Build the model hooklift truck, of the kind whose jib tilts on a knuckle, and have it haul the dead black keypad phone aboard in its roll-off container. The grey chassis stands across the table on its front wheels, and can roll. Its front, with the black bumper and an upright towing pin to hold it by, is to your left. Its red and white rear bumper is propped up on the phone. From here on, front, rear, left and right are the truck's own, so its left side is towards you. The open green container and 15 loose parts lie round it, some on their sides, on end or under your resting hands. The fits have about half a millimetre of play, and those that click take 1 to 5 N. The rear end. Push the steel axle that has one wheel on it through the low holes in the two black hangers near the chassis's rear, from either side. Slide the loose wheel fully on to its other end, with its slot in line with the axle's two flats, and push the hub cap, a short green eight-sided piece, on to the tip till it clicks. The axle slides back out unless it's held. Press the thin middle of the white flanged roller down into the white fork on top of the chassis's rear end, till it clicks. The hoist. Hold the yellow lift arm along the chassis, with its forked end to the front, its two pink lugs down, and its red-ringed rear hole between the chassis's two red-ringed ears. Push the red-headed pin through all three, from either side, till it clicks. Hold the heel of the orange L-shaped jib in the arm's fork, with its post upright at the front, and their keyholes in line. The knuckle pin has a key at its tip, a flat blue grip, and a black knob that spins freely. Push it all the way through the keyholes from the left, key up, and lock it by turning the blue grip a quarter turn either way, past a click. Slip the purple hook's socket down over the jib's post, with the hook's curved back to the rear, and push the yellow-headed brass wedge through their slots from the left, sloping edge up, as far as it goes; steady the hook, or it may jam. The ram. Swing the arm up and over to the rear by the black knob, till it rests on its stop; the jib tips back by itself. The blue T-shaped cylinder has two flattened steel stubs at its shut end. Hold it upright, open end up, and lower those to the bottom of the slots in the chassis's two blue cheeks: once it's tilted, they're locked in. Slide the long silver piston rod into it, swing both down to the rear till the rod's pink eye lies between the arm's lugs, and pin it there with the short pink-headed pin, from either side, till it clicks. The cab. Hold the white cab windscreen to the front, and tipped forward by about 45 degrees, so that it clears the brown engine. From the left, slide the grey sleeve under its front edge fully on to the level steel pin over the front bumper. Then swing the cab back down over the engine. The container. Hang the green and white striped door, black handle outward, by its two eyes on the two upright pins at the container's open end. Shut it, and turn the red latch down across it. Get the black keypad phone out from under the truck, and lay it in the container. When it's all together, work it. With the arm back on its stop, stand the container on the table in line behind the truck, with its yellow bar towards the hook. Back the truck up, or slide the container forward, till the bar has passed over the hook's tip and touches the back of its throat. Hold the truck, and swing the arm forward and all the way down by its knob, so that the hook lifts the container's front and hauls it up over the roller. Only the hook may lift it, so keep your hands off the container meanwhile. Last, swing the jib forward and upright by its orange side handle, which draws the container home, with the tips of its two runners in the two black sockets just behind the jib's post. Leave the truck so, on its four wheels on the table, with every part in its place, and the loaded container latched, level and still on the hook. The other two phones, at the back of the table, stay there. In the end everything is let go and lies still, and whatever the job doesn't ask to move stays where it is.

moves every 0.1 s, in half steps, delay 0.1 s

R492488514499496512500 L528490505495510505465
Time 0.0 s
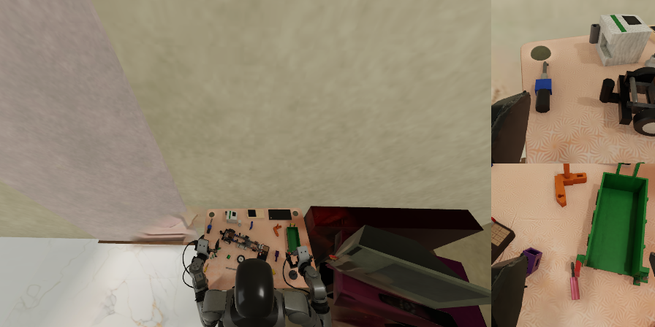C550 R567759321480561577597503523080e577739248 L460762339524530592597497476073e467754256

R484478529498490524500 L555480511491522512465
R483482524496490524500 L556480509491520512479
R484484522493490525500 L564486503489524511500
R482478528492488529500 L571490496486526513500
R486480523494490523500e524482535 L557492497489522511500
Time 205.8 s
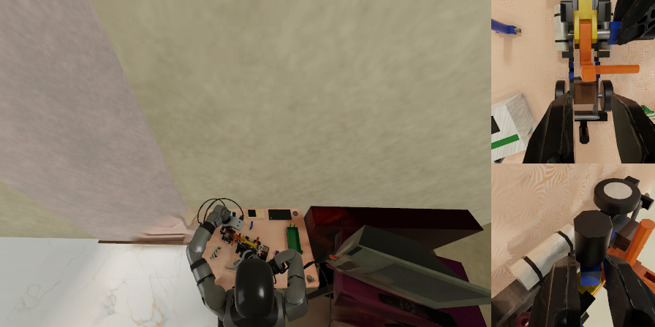C550 R496774331455565561435429528018e555727304 L490753343533593485458501409023e456701308

hold
hold
hold
R500500500499500502513
R500500500499500502513
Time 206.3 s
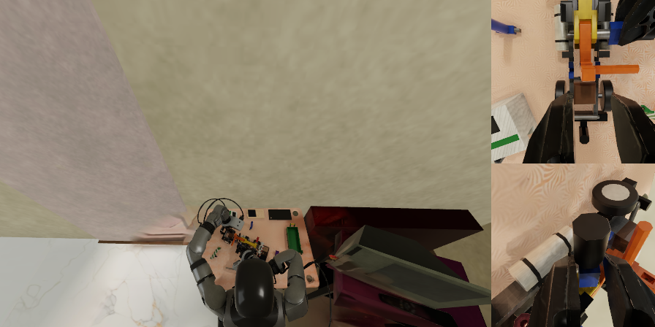C550 R496774331455565561436429528026e555727304 L490753343533593485458501409023e456701308

R498500499500500500508
hold
hold
hold
hold
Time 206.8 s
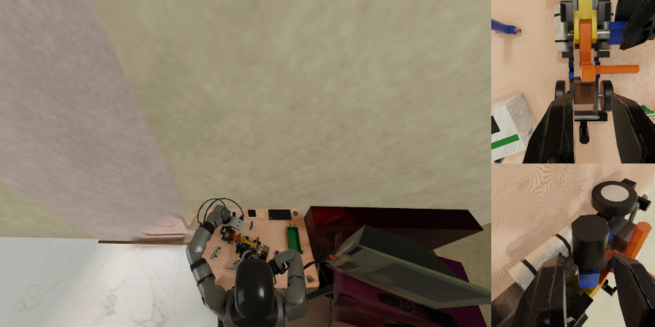C550 R496773331455565561436429528030e554726305 L490753343533593485458501409023e456701308

R502500501492500485500
R502502499483498473500
R505506497476498465500
R505510491473500464500
R506510493473502462500
R507508496473502462500
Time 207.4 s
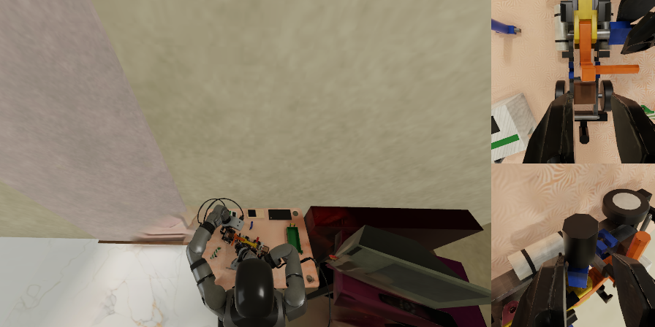C550 R495773331471581550420450534030e548718309 L490753343533593485458501409023e456701308

R507508498471502461500
R509506498471502461500
R507504498473502462500
R509504498473502462500
R509504498473502464500
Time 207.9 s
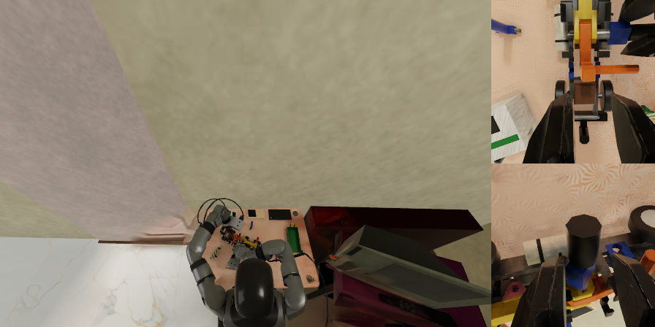C550 R495774330499595533409486538030e538711310 L490753343533593485458501409023e456701308

R510502501473502464500
R508500500482504476500
R505498503490506489500
R505498503495506497500
hold
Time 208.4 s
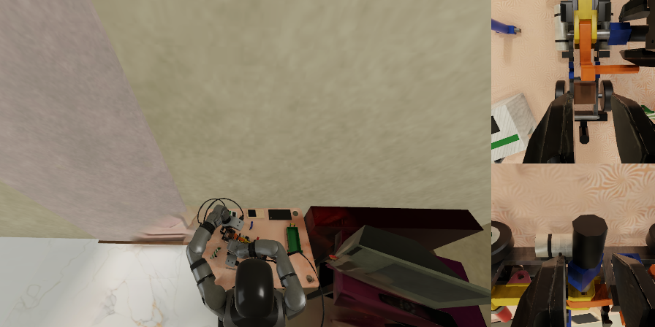C550 R496774330512596524408502538030e532710309 L490753343533593485458501409023e456701308

hold
hold
R502498501499502502487
R502500501499502502487
R502500501500502500492
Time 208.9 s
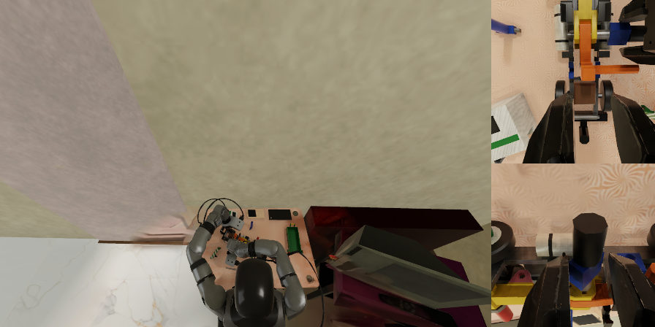C550 R496774330512597523408502539023e532710309 L490753343533593485458501409023e456701308

R500500500500502500495
R500500500500500500495
R500500500500500500495
R500500500500500500505
hold
R499500502507500514500
R499500502512500526500
R499502498515498535500
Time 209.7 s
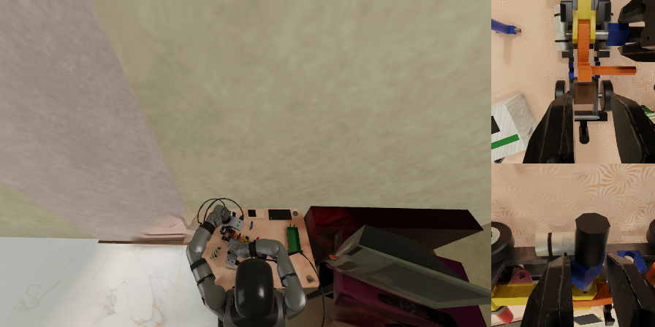C550 R496774330502596526409491540023e537710309 L490753343533593485458501409023e456701308

R498502499517498536500
R496500499517498538500
R496500499517498538500
R496500499519498538500
R498500499519498538500
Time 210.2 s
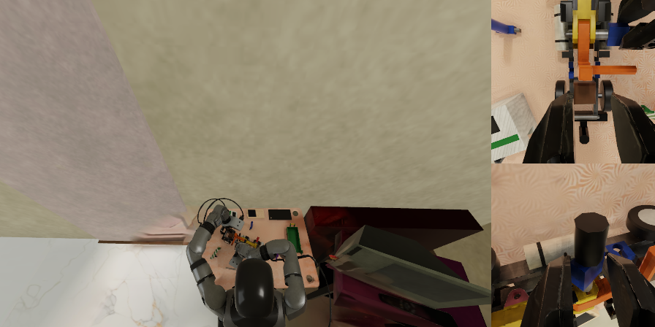C550 R496774330475589538416461537023e548715310 L490753343533593485458501409023e456701308

R498498499519496538500
R498496499519496536500
R498496499519498536500
R498496499519498538500
R498498499512498524500
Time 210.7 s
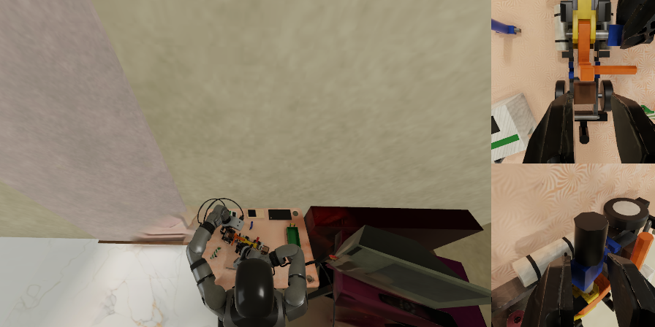C550 R495774330453575547430436531023e556720307 L490753343533593485458501409023e456701308

R498498499508498510500
hold
hold
hold
hold
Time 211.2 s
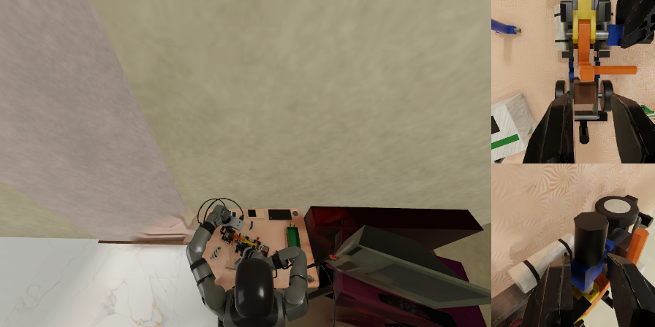C550 R495774330450572549432433529023e559722306 L490753343533593485458501409023e456701308

hold
hold
hold
hold
R500498500504500509500
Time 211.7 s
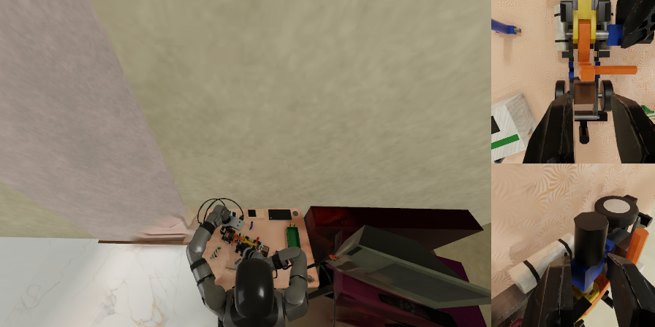C550 R495774330449571549433432528023e559723305 L490753343533593485458501409023e456701308

R500500500507500519500
R498500499507500514500
R498500499502500507500
R500500500500500500514
R500500500500500500508
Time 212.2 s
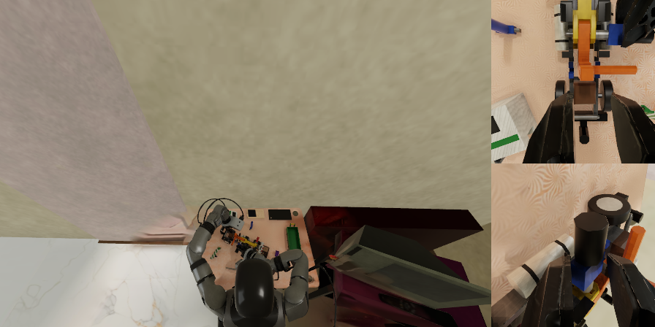C550 R496774331445565552438426526027e561725304 L490753343533593485458501409023e456701308

hold
R497502497
R497502497
R497502497
R497500497
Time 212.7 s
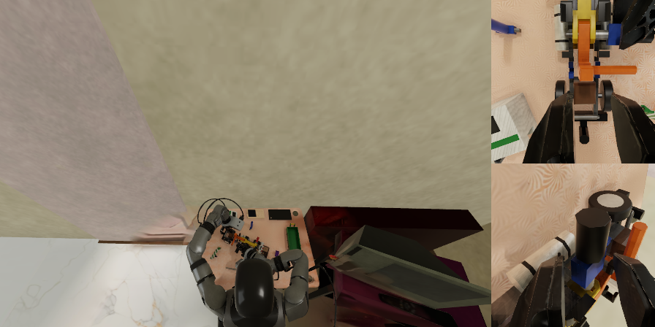C550 R496774331445565552438426526031e561725304 L490753343533593485458501409023e456701308

hold
R510486486
R523472477
R534450480495504505529
R538436490487510509529
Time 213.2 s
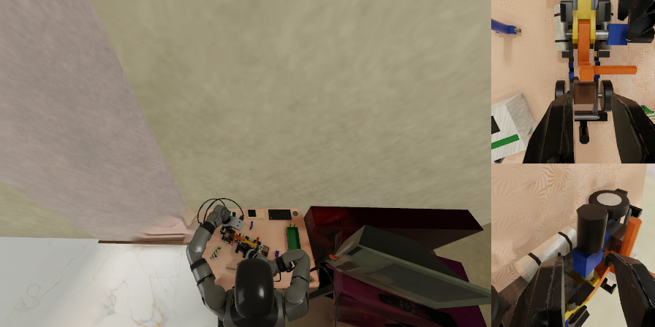C550 R500770328445566552438427528042e565722303 L490753343533593485458501409023e456701308

R528446495487510511517
R527448501479512515500
R534446511477518517500
R543442516470524519500
R540444513467524522500
